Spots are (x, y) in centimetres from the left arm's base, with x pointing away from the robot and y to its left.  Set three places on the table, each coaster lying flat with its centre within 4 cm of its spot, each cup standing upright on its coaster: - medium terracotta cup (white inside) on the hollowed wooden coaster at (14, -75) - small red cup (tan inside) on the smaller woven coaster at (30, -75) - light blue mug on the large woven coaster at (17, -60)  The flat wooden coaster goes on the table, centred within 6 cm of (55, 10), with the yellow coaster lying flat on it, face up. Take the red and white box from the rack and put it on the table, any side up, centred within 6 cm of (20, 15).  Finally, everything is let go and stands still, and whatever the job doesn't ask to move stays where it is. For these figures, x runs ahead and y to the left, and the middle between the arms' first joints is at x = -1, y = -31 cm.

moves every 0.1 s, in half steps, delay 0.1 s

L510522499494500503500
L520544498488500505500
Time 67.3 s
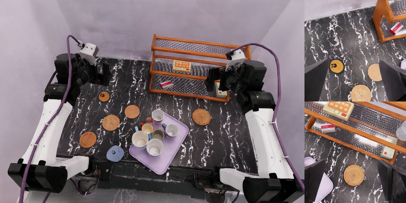C560 R571643363478546586597501524090 L445642371533539586593499464090

L530570499481498508500
L536584499475498510500
L530580501475494510500
L528582500475492510500
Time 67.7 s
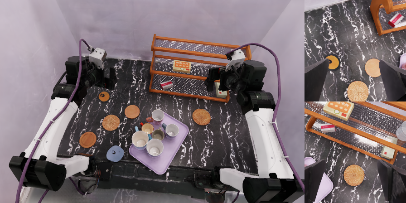C560 R571643363478546586597501524090 L451651370534548581593499462090

L528582500475492510500
L530586497473492510500
L520566498479492510500
L520566498481492510500
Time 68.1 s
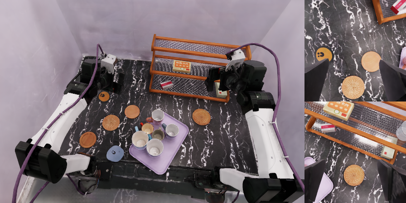C560 R571643363478546586597501524090 L456664370530560574593499463090

L522568498481492510500
L530578497477494510500
L524566498481494508500
L522568498481494508500
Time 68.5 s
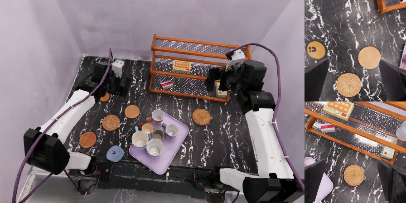C560 R571643363478546586597501524090 L462677370526571566593500464090

L524566498483492508500
L532576497481494508500
L528564498484494505500
L526564500484494505500
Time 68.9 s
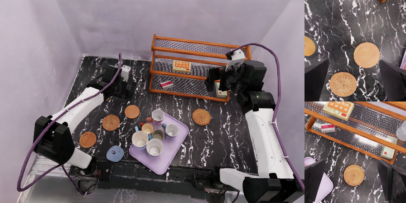C560 R571643363478546586597501524090 L465686369523577559593500464090

L526562504487494507500
L537572505483494508500
L531554507488496505500
L529542514490496505500
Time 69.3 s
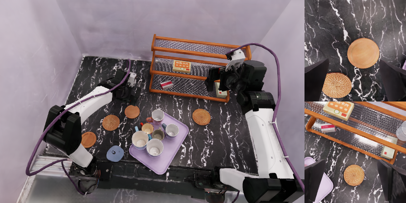C560 R571643363478546586597501524090 L469699367518585549594500465090

L526524522496494502500
L528522524496496502500
L528524518494496503500
L523514516
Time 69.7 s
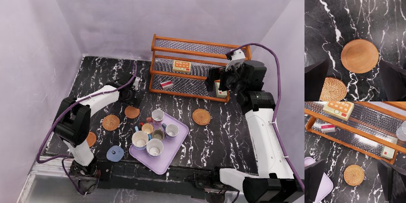C560 R571643363478546586597501524090 L472708367515589542594500466090

L518504519
L515500517
L514500519506498499500
L514504519508498499500
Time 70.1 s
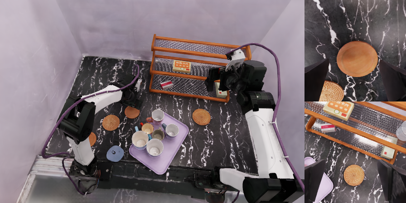C560 R571643363478546586597501524090 L473711366514591539594500466090

L514508517506498499500
L514510517508498499500
L511510515506498499500
L509508511
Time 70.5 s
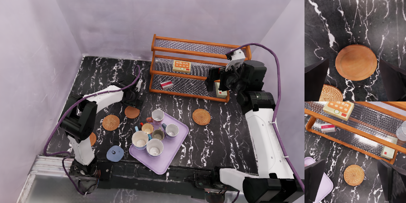C560 R571643363478546586597501524090 L474713367515590540594500466090

L505504508
L505502506
L503500506
L503502506
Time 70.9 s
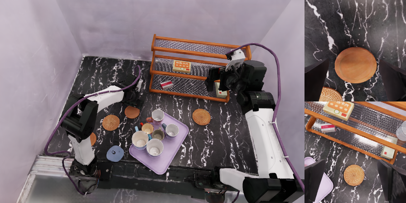C560 R571643363478546586597501524090 L475713368515590541594500466090

L502502504
hold
hold
hold
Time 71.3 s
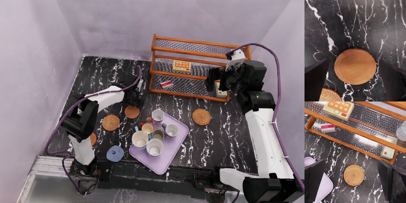C560 R571643363478546586597501524090 L475713369515590542594500467090

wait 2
L504512498
L508524495
L506530495
L506528497
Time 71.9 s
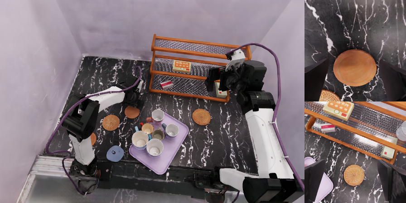C560 R571643363478546586597501524090 L475715368514590542594501467090

L502520500
L500512500
L500508500
L500502496
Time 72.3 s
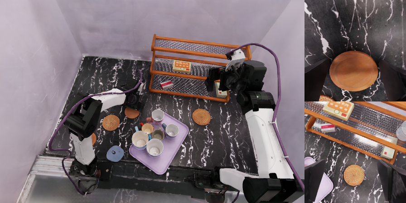C560 R571643363478546586597501524090 L475719367514590541594501467090

L499500492
L497500490
L497502486
L494502480
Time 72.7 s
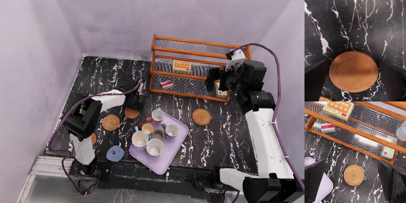C560 R571643363478546586597501524090 L475720367515589543594500467090

L494502480
L494502482
L494502482
L494502482
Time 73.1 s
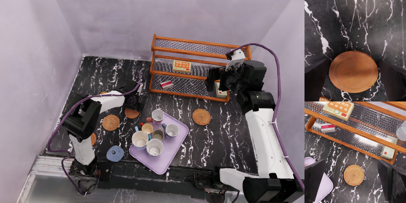C560 R571643363478546586597501524090 L475720367515588544595500468090

L494504482
L494504482
L494504482494502503500
L494502482494502503500
L495504484494502503500
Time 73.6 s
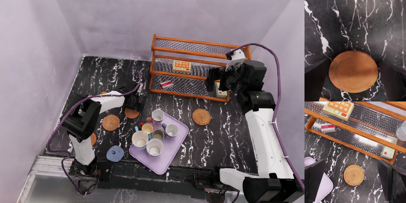C560 R571643363478546586597501524090 L475720367515588545595500468090

L495502486494502503500
L497502488
L497502490
L497502494
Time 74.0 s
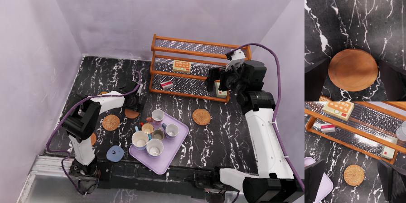C560 R571643363478546586597501524090 L475720366515589544595500468090

L498502496
hold
hold
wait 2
L498500500500500500487
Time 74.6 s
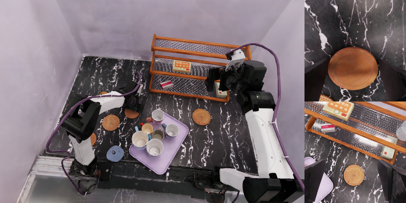C560 R571643363478546586597501524090 L475720365515589543595500468090

L498502500500500502487
L498500500500500500490
L500500502500500500490
L500500502500500500490
hold
L500488502
L500474502
L500446502
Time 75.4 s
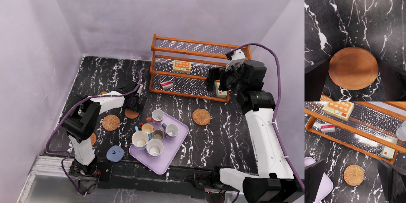C560 R571643363478546586597501524090 L475720365515589542594500467087

L502418504
L507420515508498495490
L519424532515498491490
L524438540519498488490
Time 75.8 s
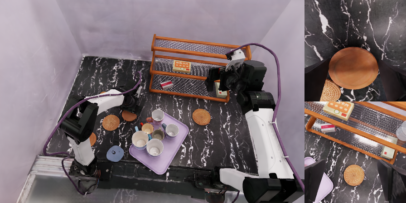C560 R571643363478546586597501524090 L472716359510593534594502466087

L524452542519498488490
L526454546521498488490
L528452550523496486490
L526456548521496488490
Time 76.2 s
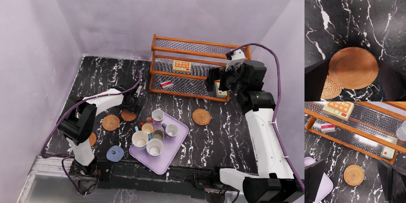C560 R571643363478546586597501524090 L471715359510594534594502466087

L522464540519496488490
L514478527513498493490
L507492513508498495490
L503502506
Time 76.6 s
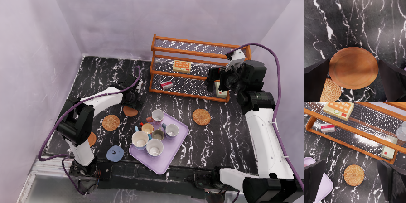C560 R571643363478546586597501524090 L474709364514590542594501466087

L500504500
L498506496
L496506496
L495506494
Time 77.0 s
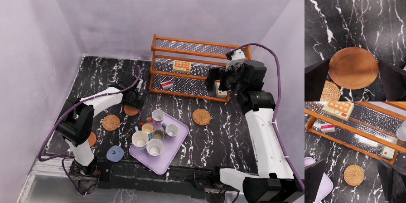C560 R571643363478546586597501524090 L475709365515589543594500467087

L495506494
L495506494
L495506494
L495506494
L495506494
L479506508498496502490
L462506523498492502490
L439504539498488502490
L424504555498486502490
L432504554498488502490
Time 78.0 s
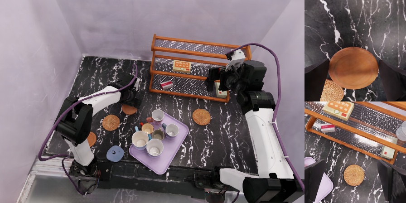C560 R571643363478546586597501524090 L470709368513589544596500472087

L441504557496492500490
L443504557496492500490
L439504557496492500490
L429506558494490501490
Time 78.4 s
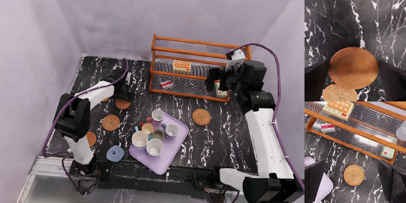C560 R571643363478546586597501524090 L459708377508588546598501480087

L429506556494490501490
L431508556494490499490
L431508556494492499490
L430510554492492499490
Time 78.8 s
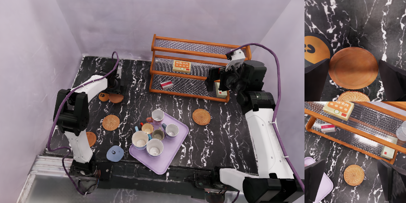C560 R571643363478546586597501524090 L446708387503588547600502491087

L432508554492494499490
L432510554492494499490
L432510552492494499490
L432512550492494497490
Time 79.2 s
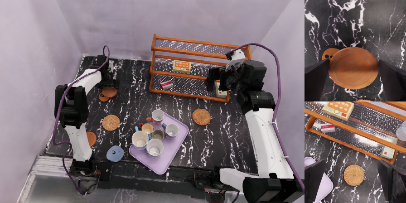C560 R571643363478546586597501524090 L436707396500588548600502497087

L430512550492492497490
L428514548492492497490
L430514548492492497490
L432526546492492497490
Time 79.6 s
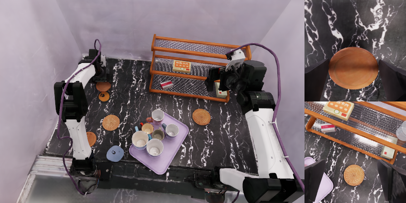C560 R571643363478546586597501524090 L425707406496588548600502504087

L434538544492492497490
L439548539492492497490
L460558522490496497490
L479564508492500497490
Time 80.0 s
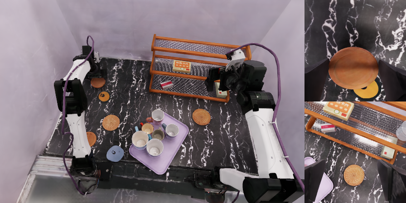C560 R571643363478546586597501524090 L413711415493588547599502512087

L494556499492504497490
L500546500496504496490
L502544500496504496490
L502546498496504496490
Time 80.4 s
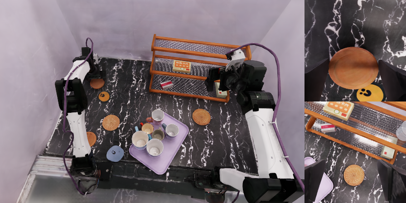C560 R571643363478546586597501524090 L413714415493589546599502513087

L502544498496504496490
L502540498496504496490
L502536498496504496490
L502534498496504496490
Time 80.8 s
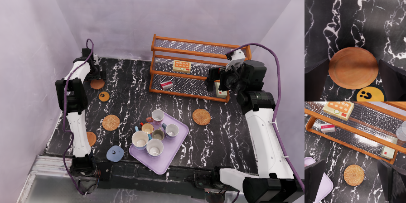C560 R571643363478546586597501524090 L413716415493588546599502513087

L502534496494504497514
L502534496494504497500
L501526494494504497500
L500508496
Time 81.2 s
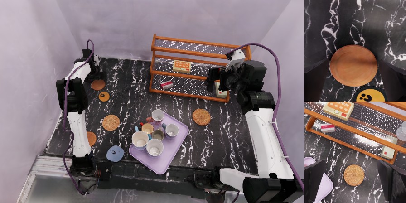C560 R571643363478546586597501524090 L413719415494589545599501512089

L498466500
L498438500
L498438500
L498448500
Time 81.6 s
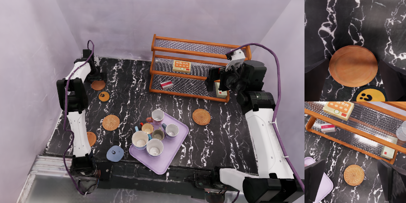C560 R571643363478546586597501524090 L413718415495590544599501511089

L497468494
L497474492
L498472496
L498470498
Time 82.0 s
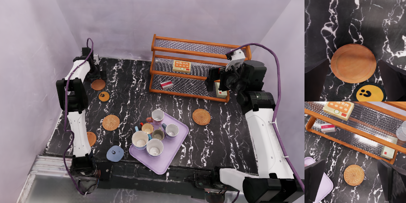C560 R571643363478546586597501524090 L413716414495590543599501511089

L496472500
L496472504
L498478504
L498482502
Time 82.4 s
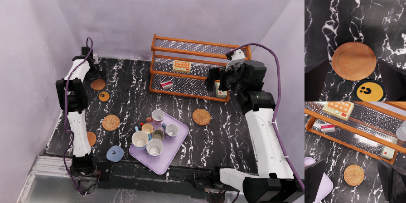C560 R571643363478546586597501524090 L413714414495590542599500511089

L500486502
L500488502
L500488502
L500492502
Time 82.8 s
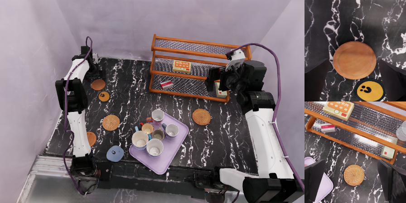C560 R571643363478546586597501524090 L413713414495590543599500511089

hold
hold
L502506500
L502506500
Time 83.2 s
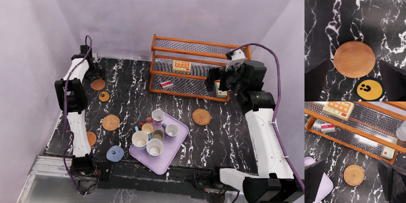C560 R571643363478546586597501524090 L413712414495590544599500511089

L502506500
L500506500
L500506500
L500506500
L502506500
L502506500
L503488494
L507470485
L521462460498492500500
L533456435496488500500
L527464439496488500500
L533474441500484500500
L535496439500482502500
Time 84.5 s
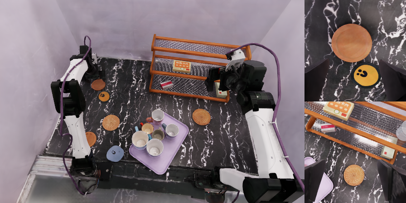C560 R571643363478546586597501524090 L415706407495590543599500513089

L532516431494480501500
L529516445498482502500
L523512468504482502500
L518516470504484504500
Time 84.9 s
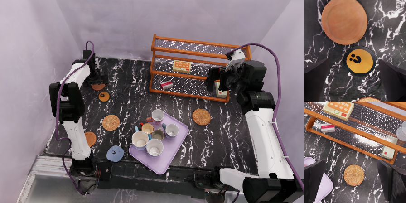C560 R571643363478546586597501524090 L420707396493592539598500519089

L514516475502486504500
L509510487504488504500
L506510495504490504500
L502512498504492504500
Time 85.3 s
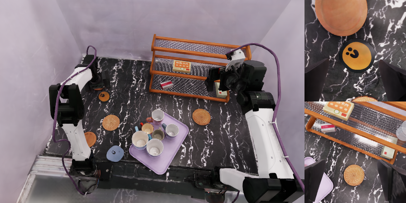C560 R571643363478546586597501524090 L423710392491592538597500523089

L502516498502494504500
L504520496502496504500
L504518498502496504500
L504520496502496504500
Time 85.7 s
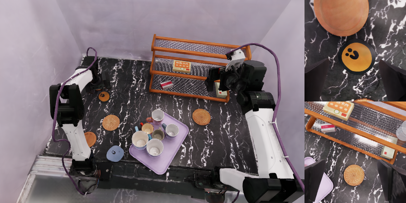C560 R571643363478546586597501524090 L423712391491592539597499525089

L502514498502496504500
L502510500502496504500
L502506500502496504500
L502504500502496504500
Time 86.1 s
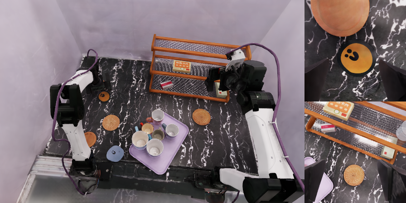C560 R571643363478546586597501524090 L423713391491591539597499525089

L502504498
L502504498
hold
hold
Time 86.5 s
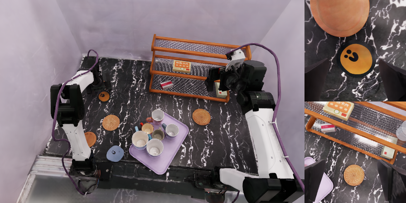C560 R571643363478546586597501524090 L423714391490591539597500526089

hold
hold
hold
hold
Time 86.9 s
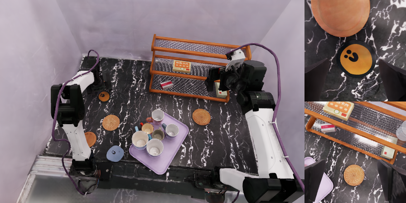C560 R571643363478546586597501524090 L423714391488591540596501527089

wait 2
L504508504
L509514509
L509522509
L507528507
L503528506
L500534502
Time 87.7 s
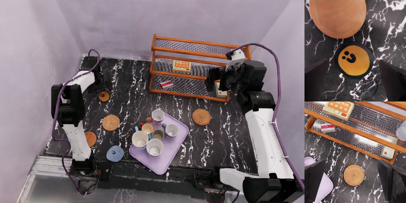C560 R571643363478546586597501524090 L424714392488590542596500526089

L500540498494500501500
L500544496492500501500
L500544496492500501500
L500544496492500501500
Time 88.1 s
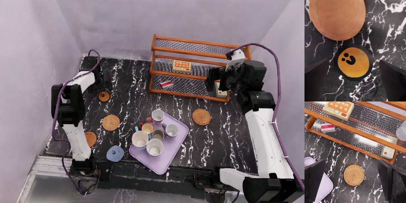C560 R571643363478546586597501524090 L424714393488590543596500526089

L499546494492500499500
L501546494492500499500
L501546494492500499500
L501544494492500499500
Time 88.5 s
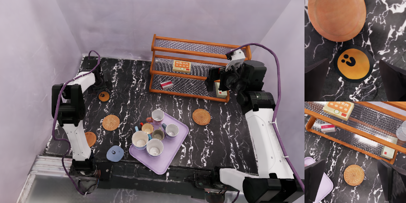C560 R571643363478546586597501524090 L424715393488590543596500526089

L501540494492500499500
L501538494492500499500
L501536494492500499500
L501536494490500499500
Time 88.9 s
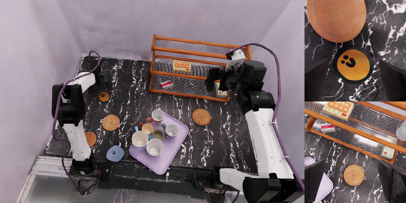C560 R571643363478546586597501524090 L424716393488589543596500526089

L499534492492500501500
L499520494
L500504498
L500504500
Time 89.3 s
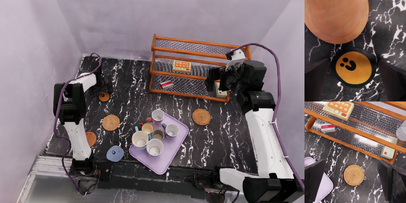C560 R571643363478546586597501524090 L424720392488591540596501527089

L500504500
L500504500
L500504500
L500504498
L500504498
L500504498
L500504500
hold
L500504500498500500482
L500504500498500500482
L500504498498500500487
L496504496498500500494
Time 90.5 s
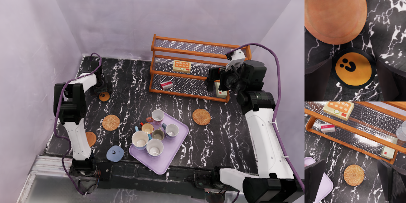C560 R571643363478546586597501524090 L425720393489591541596500526079

L496504496498500500494
L498504496498500500493
L498490496498500500504
L498476496
L498448496
L498420496
L498422500
L499428506504500500490
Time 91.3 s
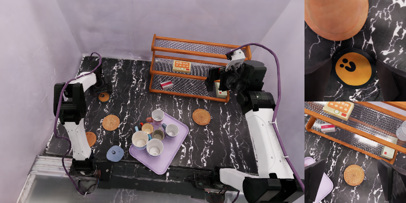C560 R571643363478546586597501524090 L424718391489592538596501526079

L498442504506500499504
L498448504506500499500
L499446510510500499500
L497446514510500501500
